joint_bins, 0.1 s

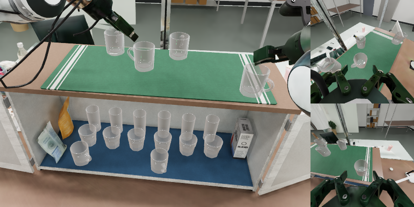R joints -16 -53 35 -131 24 133 5, 427 -279 597, 75 10 -65, 13 -99 0, 88. L joints -3 -3 -30 -95 -18 132 27, 571 121 597, 41 -53 -74, -79 -61 0, 87. Camera -177 1 903, 79 3 -61, 6 -100 2

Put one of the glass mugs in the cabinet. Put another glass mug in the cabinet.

126 133 131 127 128 132 128 254 127 133 126 128 132 132 126 255
